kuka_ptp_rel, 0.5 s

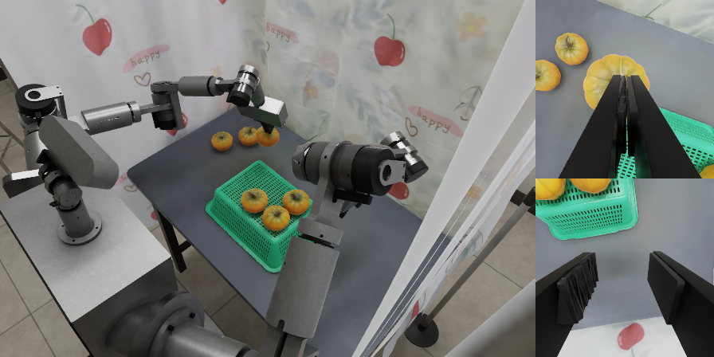R joints 42 85 71 68 45 61 -98, 499 -187 236, 4 21 -98, 99 -15 1, 47. L joints 2 80 -40 -65 -46 104 -81, 576 196 216, 36 12 -92, 33 -94 1, 2. Camera -75 -477 1065, 45 47 -76, 72 -69 0

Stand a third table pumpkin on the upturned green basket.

R: GRIP(46.2)
L: PTP_REL {A1 0.48, A2 6.05, A3 3.02, A4 -5.28, A5 -0.03, A6 -0.78, A7 2.00}
L: GRIP(0.0)
